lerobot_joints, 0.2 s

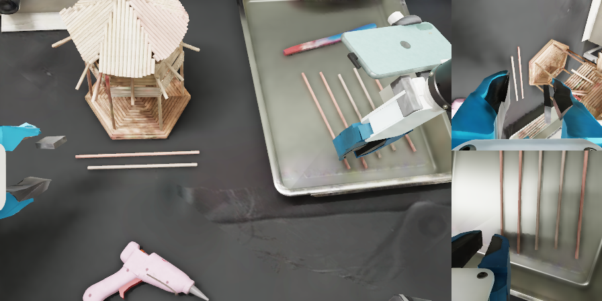R joints -16 83 -53 18 61 101, 263 -280 45, 16 19 -97, 17 -97 -16, 15. L joints 4 55 -44 -21 55 63, 267 142 127, 48 -38 -79, 82 -11 55, 28. Camera 5 32 697, 39 -18 -90, -19 -98 11
{"right_j1.pos": -15.7, "right_j2.pos": 83.4, "right_j3.pos": -53.4, "right_j4.pos": 17.9, "right_j5.pos": 61.4, "right_j6.pos": 100.6, "right_grip.pos": 13, "left_j1.pos": 4.4, "left_j2.pos": 54.7, "left_j3.pos": -43.8, "left_j4.pos": -21.2, "left_j5.pos": 54.7, "left_j6.pos": 63.1, "left_grip.pos": 24}

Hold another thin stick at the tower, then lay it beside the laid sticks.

{"right_j1.pos": -14.7, "right_j2.pos": 88.1, "right_j3.pos": -55.4, "right_j4.pos": 15.8, "right_j5.pos": 60.8, "right_j6.pos": 101.9, "right_grip.pos": 13, "left_j1.pos": 4.4, "left_j2.pos": 54.7, "left_j3.pos": -43.8, "left_j4.pos": -21.2, "left_j5.pos": 54.7, "left_j6.pos": 63.1, "left_grip.pos": 24}
